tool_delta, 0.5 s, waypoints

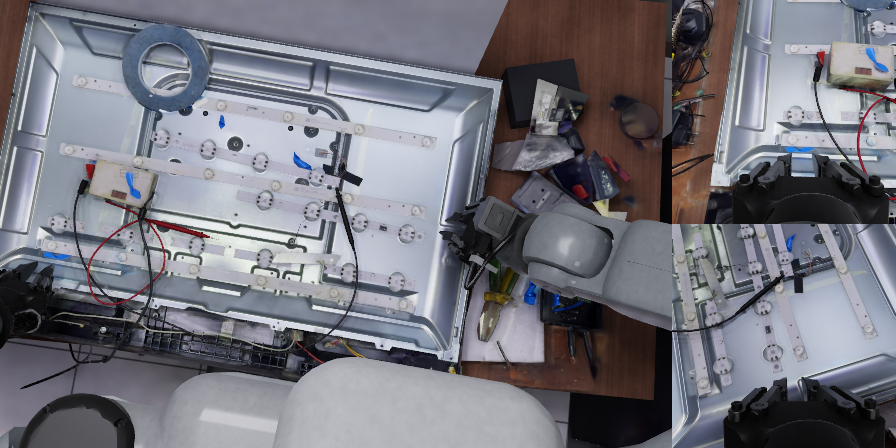R 161 1231 207, -33 92 22, 43 -7 90, 19. L -427 1247 151, 8 87 48, 99 -1 -14, 25. Camera 1361, 0 99 17, 100 0 0

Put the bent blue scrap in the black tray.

R690495581485510527501 L497499500500499500501
